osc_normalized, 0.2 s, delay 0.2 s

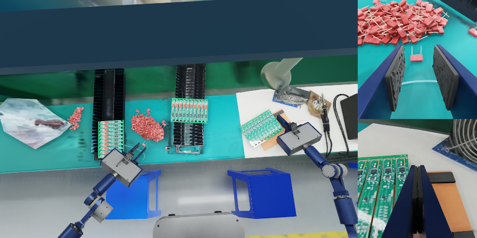R 677 -388 33, 81 31 -50, 36 -93 0, 0. L 580 254 33, 63 -53 -57, -64 -77 0, 28. Camera 446 88 1162, 22 -1 -97, -6 -100 0

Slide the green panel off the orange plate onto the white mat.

[-0.014, 0.059, 0.005, 0.000, 0.000, 0.000, 1.00, 0.017, -0.007, -0.022, 0.000, 0.000, 0.000, 0.38]
